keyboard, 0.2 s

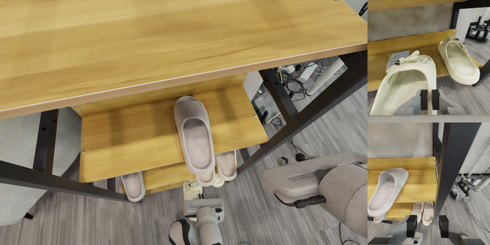R 240 399 106, -14 77 63, 98 0 21, 31. L 80 1024 78, -9 66 74, 100 7 5, 6. Camera 1216, -1 89 45, 100 1 0

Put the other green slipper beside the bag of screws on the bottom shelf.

L> d4 f8 w19 i1 x6
